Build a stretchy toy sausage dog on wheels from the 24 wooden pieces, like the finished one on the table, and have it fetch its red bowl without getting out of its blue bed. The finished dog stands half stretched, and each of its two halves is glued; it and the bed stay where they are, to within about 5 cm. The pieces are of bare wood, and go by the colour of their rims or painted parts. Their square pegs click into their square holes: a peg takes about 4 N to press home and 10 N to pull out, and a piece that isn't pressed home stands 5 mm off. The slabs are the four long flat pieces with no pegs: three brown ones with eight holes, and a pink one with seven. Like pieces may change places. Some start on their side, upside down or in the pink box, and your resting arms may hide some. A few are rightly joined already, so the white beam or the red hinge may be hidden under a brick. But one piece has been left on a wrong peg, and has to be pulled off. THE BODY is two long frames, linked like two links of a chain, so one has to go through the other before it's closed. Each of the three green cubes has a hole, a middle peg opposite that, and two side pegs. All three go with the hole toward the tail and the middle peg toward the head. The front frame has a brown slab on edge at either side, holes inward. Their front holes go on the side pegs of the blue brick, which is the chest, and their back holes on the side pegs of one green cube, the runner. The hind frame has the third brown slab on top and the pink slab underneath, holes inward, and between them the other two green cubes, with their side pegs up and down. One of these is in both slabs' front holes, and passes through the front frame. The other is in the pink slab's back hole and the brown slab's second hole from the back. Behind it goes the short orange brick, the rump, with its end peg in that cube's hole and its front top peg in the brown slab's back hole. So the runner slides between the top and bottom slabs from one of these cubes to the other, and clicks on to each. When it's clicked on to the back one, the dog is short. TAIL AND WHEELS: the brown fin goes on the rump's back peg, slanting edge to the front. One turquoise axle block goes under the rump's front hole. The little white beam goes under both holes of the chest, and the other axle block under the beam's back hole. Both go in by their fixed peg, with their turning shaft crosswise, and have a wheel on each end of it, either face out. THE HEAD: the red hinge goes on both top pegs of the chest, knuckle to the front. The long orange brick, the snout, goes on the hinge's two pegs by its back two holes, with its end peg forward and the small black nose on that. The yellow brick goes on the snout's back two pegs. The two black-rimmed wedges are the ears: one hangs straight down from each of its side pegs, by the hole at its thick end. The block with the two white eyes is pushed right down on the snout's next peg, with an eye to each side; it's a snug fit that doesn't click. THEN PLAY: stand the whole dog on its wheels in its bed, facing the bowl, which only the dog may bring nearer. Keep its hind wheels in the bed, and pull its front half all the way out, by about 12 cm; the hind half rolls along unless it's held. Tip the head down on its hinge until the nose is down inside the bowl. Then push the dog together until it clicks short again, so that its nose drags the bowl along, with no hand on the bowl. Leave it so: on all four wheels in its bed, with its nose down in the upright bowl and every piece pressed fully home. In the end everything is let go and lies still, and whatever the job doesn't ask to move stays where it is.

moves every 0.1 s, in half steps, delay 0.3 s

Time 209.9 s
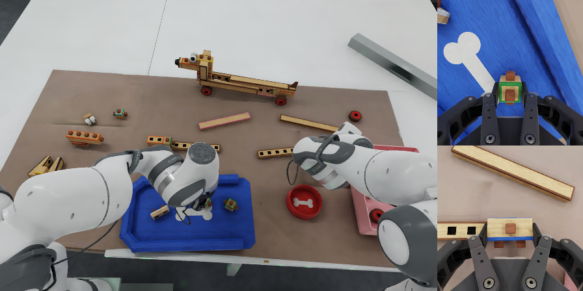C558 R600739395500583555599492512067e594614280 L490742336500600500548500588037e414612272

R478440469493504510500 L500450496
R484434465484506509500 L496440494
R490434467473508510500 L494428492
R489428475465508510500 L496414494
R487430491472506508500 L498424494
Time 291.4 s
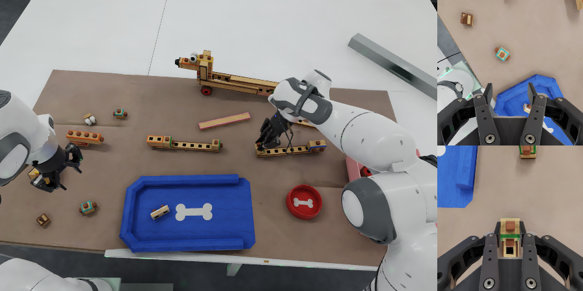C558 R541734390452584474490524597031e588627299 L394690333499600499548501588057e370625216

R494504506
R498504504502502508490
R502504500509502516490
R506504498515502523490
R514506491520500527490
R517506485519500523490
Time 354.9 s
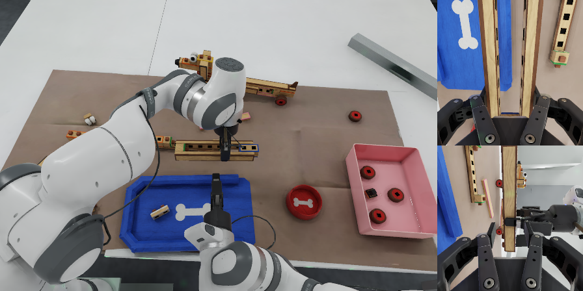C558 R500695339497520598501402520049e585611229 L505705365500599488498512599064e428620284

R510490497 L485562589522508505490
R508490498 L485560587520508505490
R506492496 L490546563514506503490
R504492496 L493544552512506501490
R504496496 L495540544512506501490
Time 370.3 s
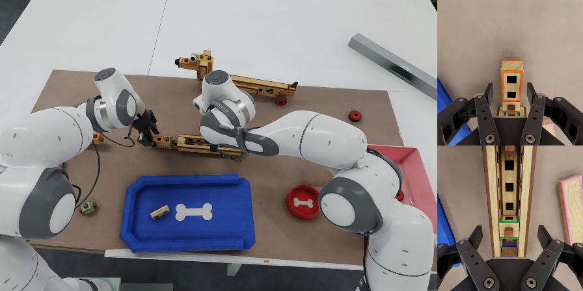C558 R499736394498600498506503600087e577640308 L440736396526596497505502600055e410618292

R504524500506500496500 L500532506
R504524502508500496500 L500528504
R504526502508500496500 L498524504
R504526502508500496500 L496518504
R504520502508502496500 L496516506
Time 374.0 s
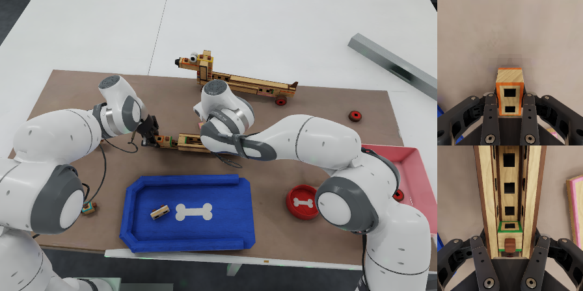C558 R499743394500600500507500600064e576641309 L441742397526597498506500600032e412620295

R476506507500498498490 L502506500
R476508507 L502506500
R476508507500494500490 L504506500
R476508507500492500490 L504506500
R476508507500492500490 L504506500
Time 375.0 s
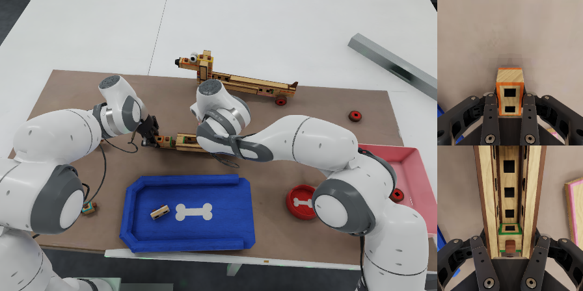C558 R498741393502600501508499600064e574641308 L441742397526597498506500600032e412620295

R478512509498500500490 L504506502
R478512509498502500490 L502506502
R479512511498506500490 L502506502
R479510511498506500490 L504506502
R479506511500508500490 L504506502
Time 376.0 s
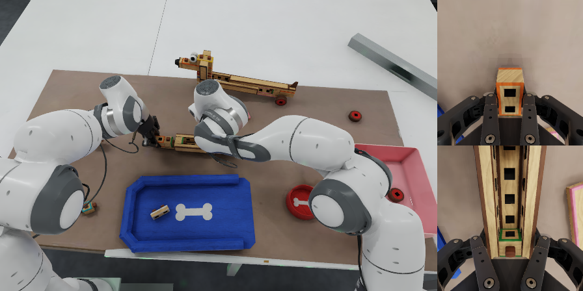C558 R496742393503600500508499600064e573642309 L442742397526596498506500600032e412620295

R451500513501502510490 L528504498
R451502513500500506490 L530504498
R447502511500498502490 L536504498
R443502511500498504490 L536504498
R437500512500496508490 L540504498
R434502510501498512490 L542504498
R432500510503500512490 L544504497
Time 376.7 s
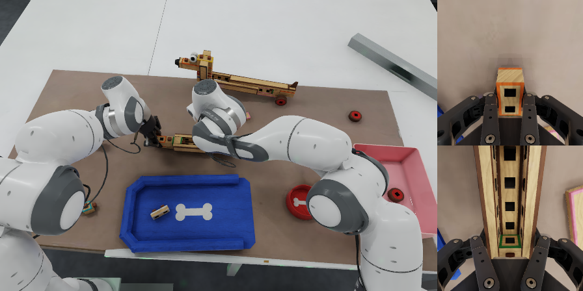C558 R495742393504600500507500600064e572644309 L443742397526597499506500600032e412620295

R444500509503500512490 L528504498
R452498509503500512490 L516504499
R458498508503500512490 L506504500
R464498508503500512490 L498504498
R466498508503500512490 L496504498
R472498508503500512490 L490504499
R478498505503500512490 L484504499
R484498505503500510490 L480504499
R488498505500500508490 L476504499
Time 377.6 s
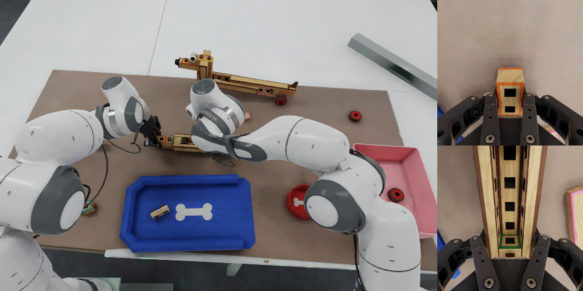C558 R495742394505600500507500600064e571645309 L443743397526597499506500600032e412620295

R496496502500500508490 L472504500
R500496502500500508490 L468504498
R500496502500500508490 L468504498
R502494500500500506490 L468504498
R502494500 L468504498
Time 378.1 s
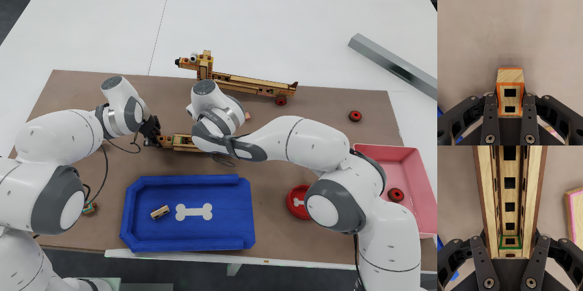C558 R495743394504600500507499600064e571645310 L443742397526596499505500600032e412620295

R502492500 L468504498
R502492500 L470504498
R504492498 L470504498
R506494498 L474506498
R510494497 L476506495
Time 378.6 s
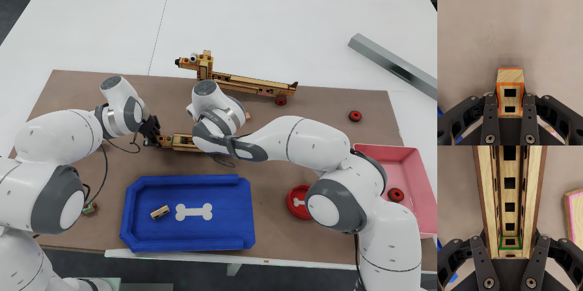C558 R494743394503600501507499600064e572644310 L442742397527596499505500600032e412620295

R506494498498502502490 L482504495
R504494498498502504490 L488504495
R502494498 L494506494
R500494498 L500506494
R500494498 L500506494
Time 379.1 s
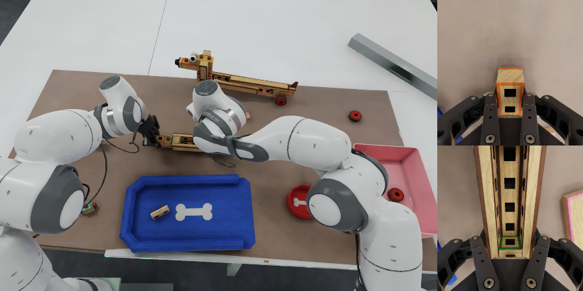C558 R494743395501600502507498600064e572644310 L442742397527596499505499600032e412620295

R500494498 L500506494
R500494498 L500506494
R500494498 L500506494
R500494498 L500506494
R500494500 L500506494
R500494500 L500506494
R500494500 L500506494
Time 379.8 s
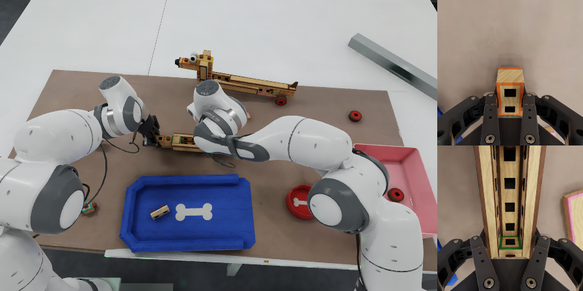C558 R494743394500600501507499600064e573644310 L442742397527596499505499600032e412620295

R500494502 L500506494
R500496502 L500506494
L500506494
L500506494
L500506494
L500506494
L500506494
L500506494
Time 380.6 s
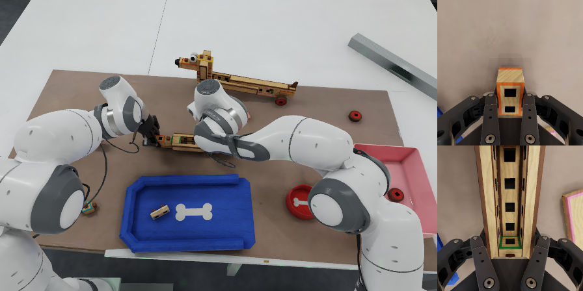C558 R493742394499600501507499600064e573643309 L442742397527596499505499600032e412620295

L500504494
R500504502 L500502496
R498506502 L500500498500500500490
R498506502500500500517 L500500498500500500518
R498506502500500500517 L500500498500500500518
R498506502500500500517 L500500498500500500518
R498506502500500500514 L500500500500500500513
R494510496 L502492506
R490516493 L505486510
R490516493 L505486510
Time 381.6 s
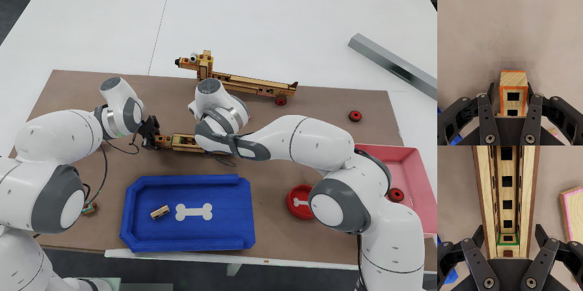C558 R494741395499600502508498600080e573643309 L441744396526596498505500600049e412620296

R490516493 L505486510
R490514497 L504488506
R492510498 L502490504
R494506502 L502494500
R496502504 L500496496
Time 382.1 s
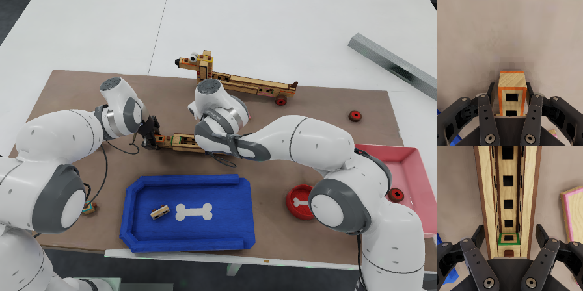C558 R494742394500600501508499600081e573643309 L441744397526596499505500600049e412620296

R496474506 L494472496
R496448506 L486446495
R506424504501500510506 L496412500498496500500
R518406499501500518506 L504388506498492502500
R538412494502498526506 L531402516496486502500
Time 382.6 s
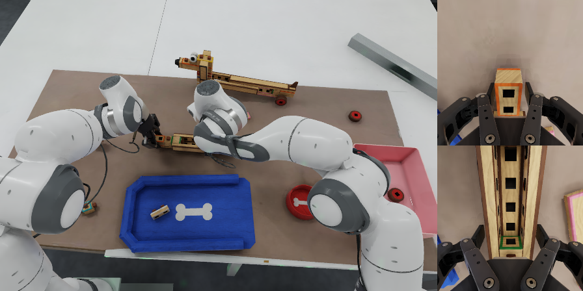C558 R493742394499600501507499600081e573643309 L442742398527596500505499600049e412620295

R555424489502498530500 L553428523496484502500
R567446482504498528500 L568460526494484504500
R573460476503498526500 L580490531494484506500
R570466470503498526500 L584506537494484508500
R566468468503498526500 L585518543494484508500
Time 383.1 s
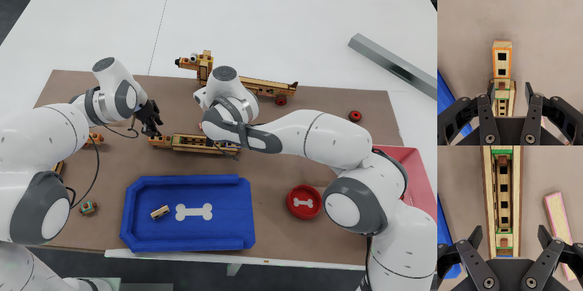C558 R494729397483599501508500600087e580637307 L446724401530596502501497600049e409617290

R566470468503498526500 L585522549494486508500
R566474470503498526500 L587524551494486508500
R564478470503498524500 L585522551494486508500
R551498473505500518500 L589520551494484506500
R535516474505500514500 L591518551496484506500
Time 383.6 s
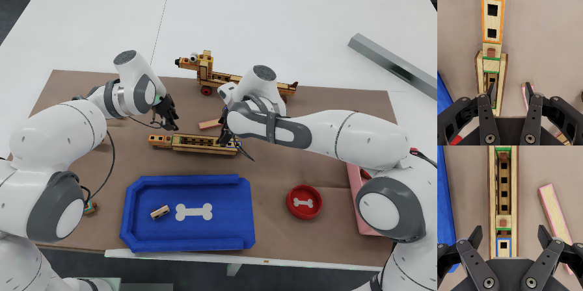C558 R503723397462593502507501600087e592629302 L462721406529596504493498600049e414619294

R519530475503500510500 L589518549496484506500
R509524475502498506500 L591518549496484506500
R505514480 L593520549496484506500
R503504486 L591520549496486506500
R503498488 L593526551496486506500
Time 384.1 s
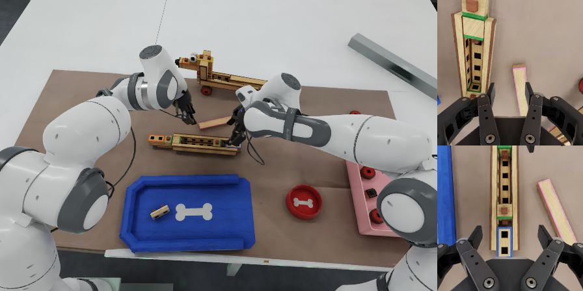C558 R509724396450587503508501600087e600626299 L478721413529596505485499599049e422626300

R503498490 L589530549496486506500
R503498490 L583532547496486506500
R505500490 L566532538496488506500
R506500492 L550542529496490506500
R506498494 L535548522498492506500
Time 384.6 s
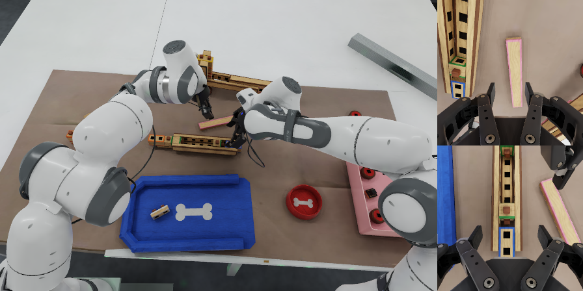C558 R509725395450586503507500600087e600626299 L494721420528596507478500598049e429635307

R504498496 L525550515498492506500
R502496498 L521546511498494506500
R502496498 L521540509498494506500
R502496498 L521538509500494504500
L521536509500494504500
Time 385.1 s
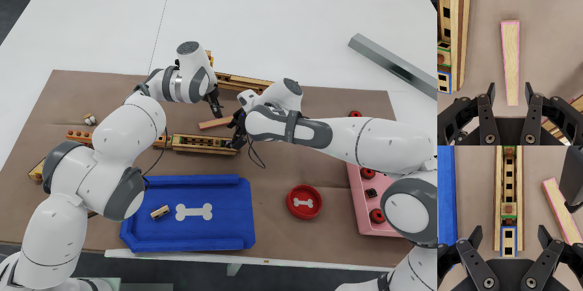C558 R510726394449586503507500600087e601625299 L501726424527596507475501597049e434642312

L518538507500494504500
L518536507500494504500
L518532507500494504500
L516528507500494504500
L514524507
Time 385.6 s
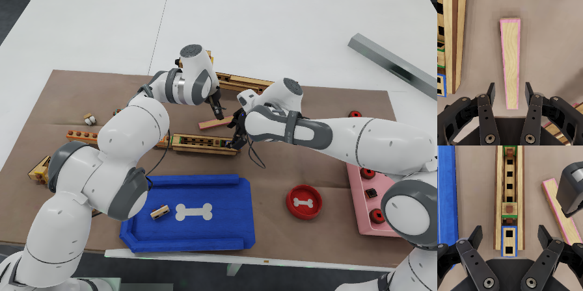C558 R510725393450586504506500600087e601625298 L502729425527596506474501597049e435645313

L512522507
L512520505
L512520505
L510520505
L506514506
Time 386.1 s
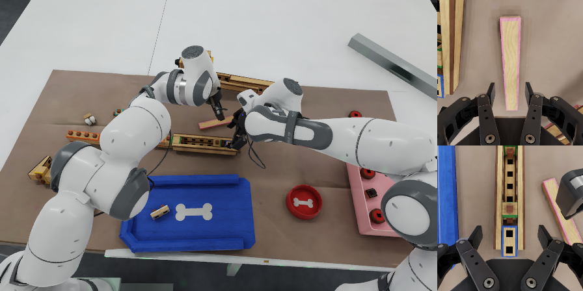C558 R510725393450586504506500600087e601625298 L503731425527596506473501596049e436646314

L500508506
L494500504
L492496502
L494494500
L496496496
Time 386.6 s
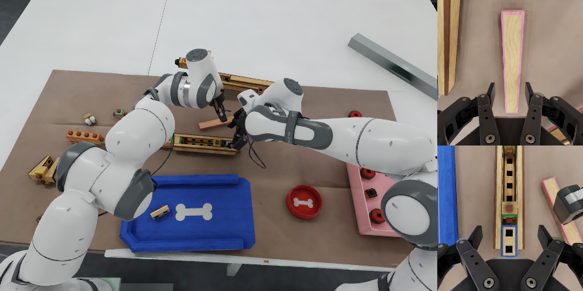C558 R510725393450586504507500600087e601625298 L505734425526596507471501596049e437648314

L498498494
L498498494
L498498494
L498498494
L498498494
L498498494
L498498494
L498498494
L498498494
L498500494
L498500494
L498500496
L498500496
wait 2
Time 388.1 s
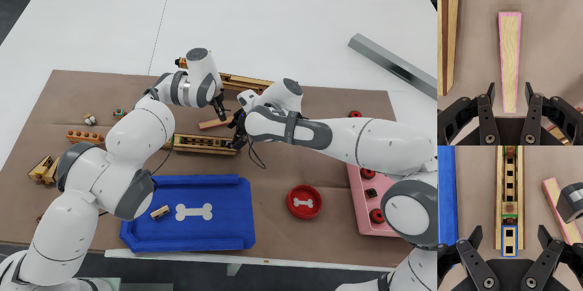C558 R510725393450586504507500600087e601625298 L504733426525597507471500596049e437648314

hold
hold
hold
hold
R492526500
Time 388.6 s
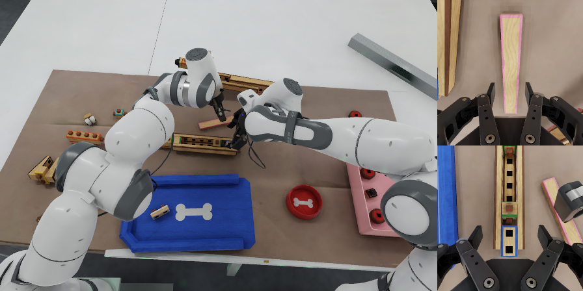C558 R510725393450586504507500600087e600625298 L504733425525597507471501596049e437648314

R484548501
R478562501
R480556505
R480554507
R486548509
R489542511
R489538511
R491530513
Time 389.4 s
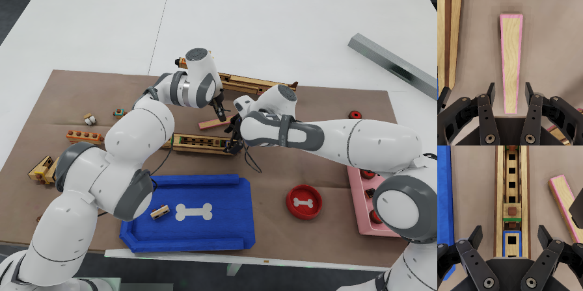C558 R507733392449586502507502600087e599628301 L504733425525597507471501596049e437648314

R493528512
R493528514506498498500
R493528514506498498500
R491530513
R493524512
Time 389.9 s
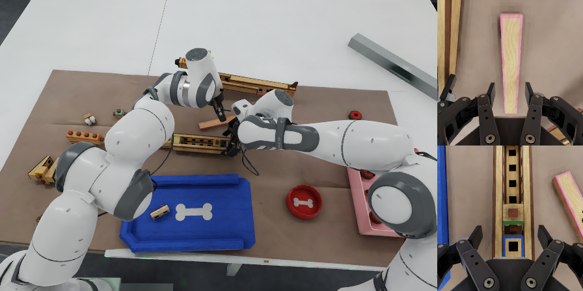C558 R506737392449586502508502600087e598630303 L504733425525597507471501596049e437648314

R495520512
R497514514
R499512514
R499510512
R499510512504498498493
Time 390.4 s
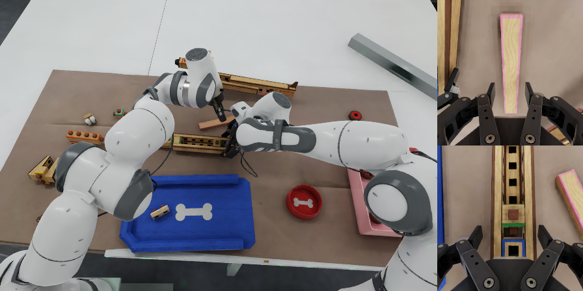C558 R505740392449586502507502600087e598631305 L504733425525597507471501596049e437648314

R496510508504498498493
R496508506502498500493
R496504504
hold
hold
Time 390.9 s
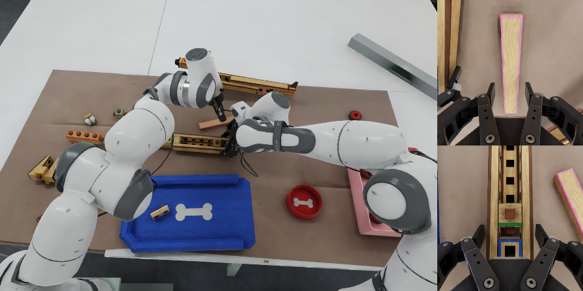C558 R505741393450587503507500600080e598632306 L504733425525597507471501596049e437648314

R500494498
R500496496
R500496496
R502498496
R504498496500500500460
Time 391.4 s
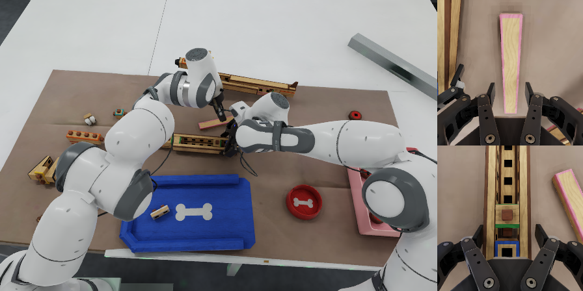C558 R504742394450586503507500600079e598633307 L504733425525597507471500596049e437648314

R504498498500500500460
R504498498500500500460
R504498498500500500460
R504498498500500500460
R504498498500500500460
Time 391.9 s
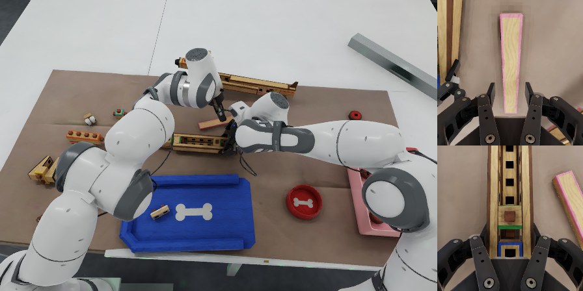C558 R504742394450586503506500600064e598633307 L504733425525597507471500596049e437648314

R504500498
R504500498
R504500498
R504500498
R504500496
R502500496
hold
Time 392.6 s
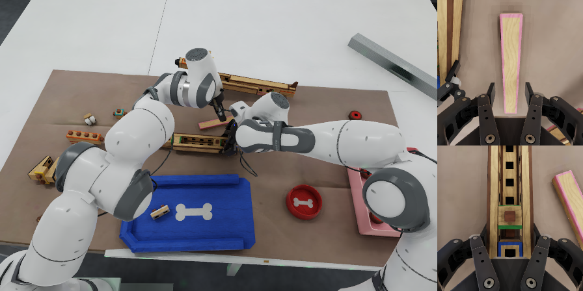C558 R504741394450586503507500600064e598633307 L504733425525597507471500596049e437648314

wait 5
L506518502
L510532503
L512542505
L510536505
L510532507
L508524508
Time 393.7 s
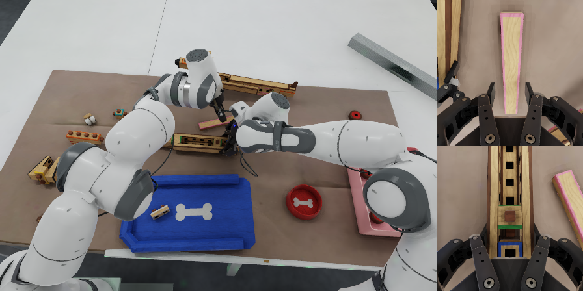C558 R504742394450586504507500600064e598633307 L505735425525597507471501596049e437649314

L511520509
L511518509
L511518509
L511520509
L511520509
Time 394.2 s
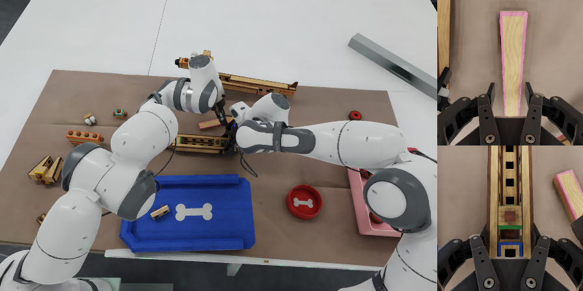C558 R504741394450586504507500600064e598633306 L506740425524597507471500596049e438651315

L511514509
L511508509
L508504508
L508502508
L506500508500500498494
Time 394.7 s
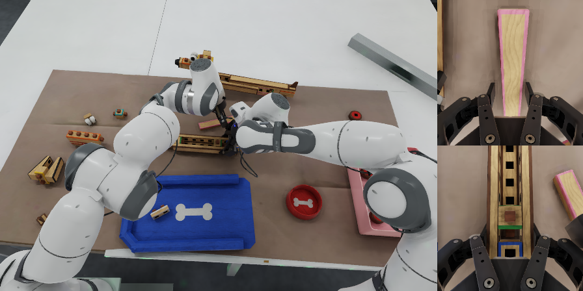C558 R504741394450586504507500600064e598633306 L506744426524597507471500596049e439653316

L506500508500500498494
L506502506500500498494
L504502502
L504502500
hold
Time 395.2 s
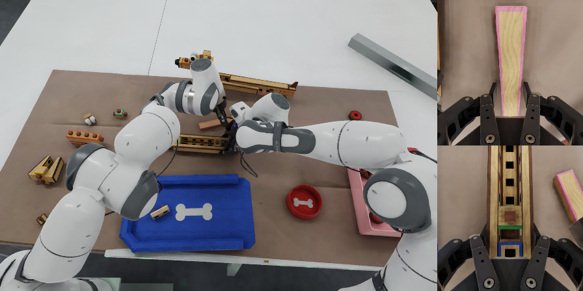C558 R504741394450586504506500600064e598633306 L507744426524597507471500596044e439653316

L502498498
L502498496
L502498496
L500498496
L500500496498500500460
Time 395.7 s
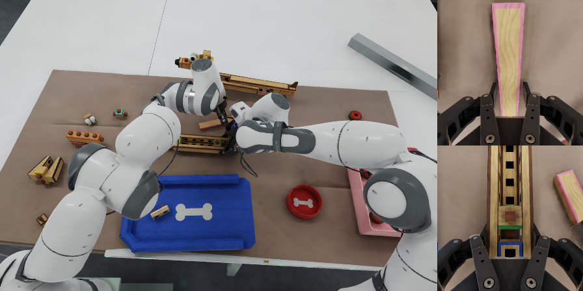C558 R504742394450586504506500600064e598633306 L507744427524597508472500596043e439655317

L498500496498502500460
L498498498500502500460
L500498500500500500469
L500498500500500500469
L500498500500500500469
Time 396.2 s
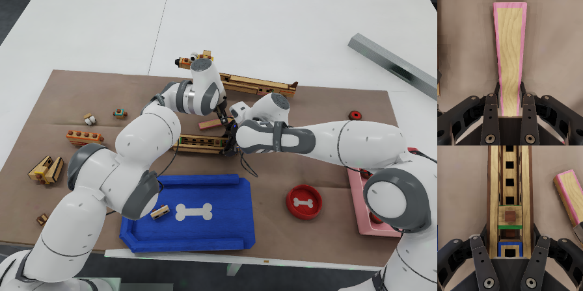C558 R504742393450586503506500600064e598633306 L507744427525597507472501596031e439655317

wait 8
L500470500
R500500502 L500440500
R500502502 L479422491504504502490
L459412480508508504490
L442420471510510505490
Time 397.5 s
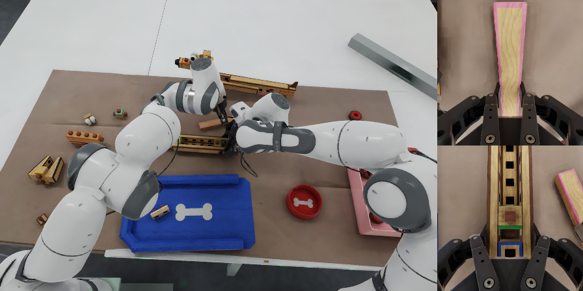C558 R504742393450586503506500600064e598633306 L508743427525597507472501596031e439654317

L417442457510512507490
R500504502 L401464448513514509490
R500504502 L391480444513514509490
R500504502 L411492447511510509490
R500504502 L409498445511510509490
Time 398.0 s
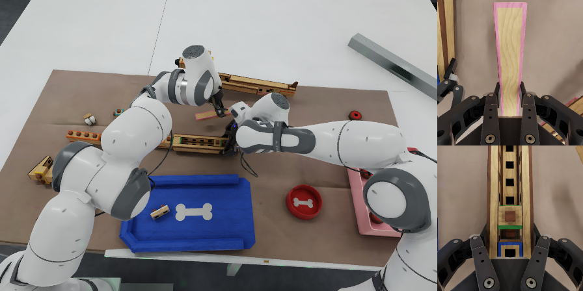C558 R504742393450586503506500600064e598633306 L503729426527596509477497597031e435645313

R500504502 L407498447512512507490
R500504502 L397500446514514507490
R500504502 L413498453512510507490
R500504502 L413492443512512507490
R500506502 L414488437514514507490
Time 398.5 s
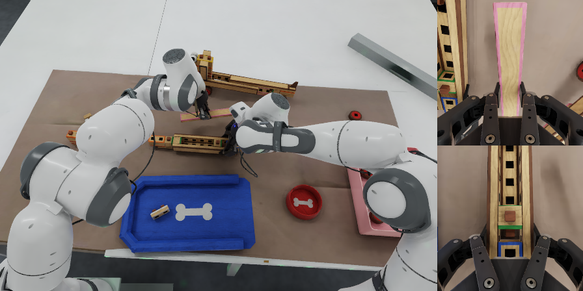C558 R504742393450586503506500600064e598633306 L489727421527596513484491598031e429633306

R500506502 L406486429516516507490
R500506502 L424488438512512505490
R500506502 L447482421512512505490
R500506502 L473474407514514505490
R500506502 L488470399516516505490
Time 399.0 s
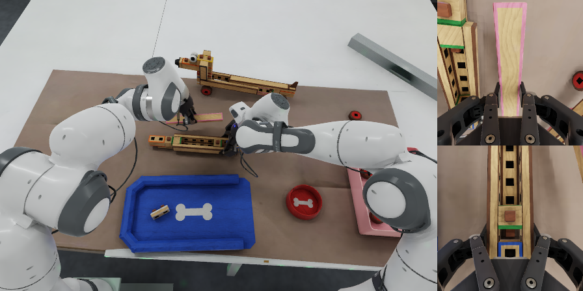C558 R504742393450586503506500600064e598633306 L477726416527595517491485598031e422625299

R500506502 L495474410514514503490
R500506502 L499486416512514503490
R500506502 L500498426512512503490
R500506502 L502506436512512503490
R500506502 L505508442512510503490
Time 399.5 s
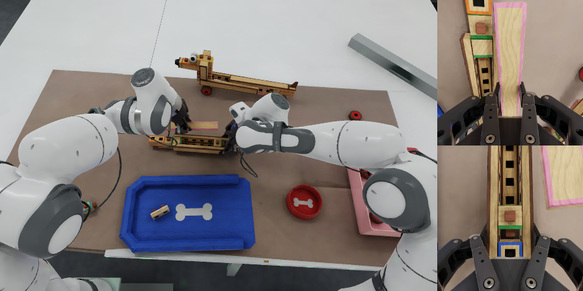C558 R504742393450587503506500600064e598633306 L473722404528594521499479598031e415617288

R500506502 L501504454510508503490
R500506502 L496506466508506504490
R500506502 L493508474506504504490
R500506502 L491512480506504504490
R500506502 L491514484506504504490
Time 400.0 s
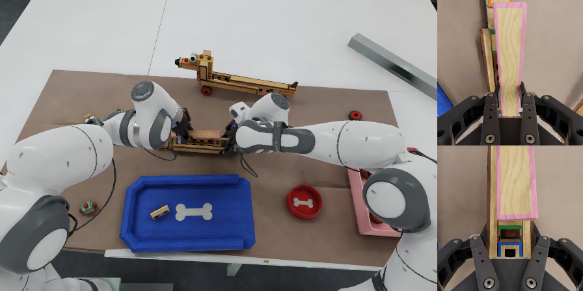C558 R504742393450587503506500600064e598633306 L475724396529593523503475597031e413615283

R500506502 L493516486506504504490
R500506502 L495518488506502502490
R500506502 L497514488506502502490
R500506502 L497512490
R500506502 L500508492
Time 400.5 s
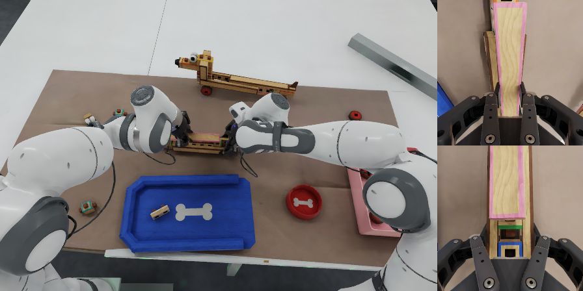C558 R504742393450587503506500600064e598633306 L474726394528593523504475597031e412615283

R500506502 L500506494
R500506502 L500504494
R500506502 L500504494
R500506502 L500504494
R500506502 L500502494
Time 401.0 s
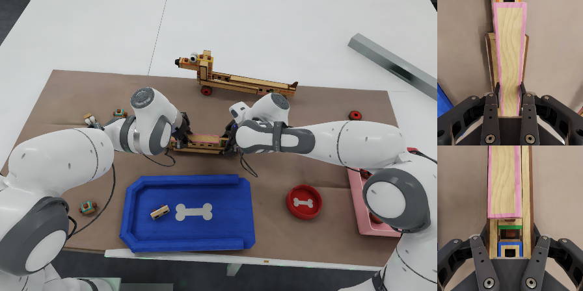C558 R504742393450587503506500600064e598633306 L474727394528593524504474597031e413615283

R500506502 L500500494
R500506502 L498498496
R500506502 L498496498
R500506502 L498494498
R500506502 L498494498
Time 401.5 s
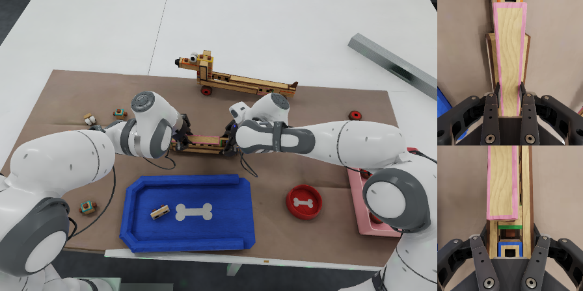C558 R504742393450587503506500600064e598633306 L474728393528593525505472596031e413615283

R500506502 L498494498
R500506502 L498496498
R500506502 L498498498
R500506502 L496500498
R500506502
R500506502
R500506502
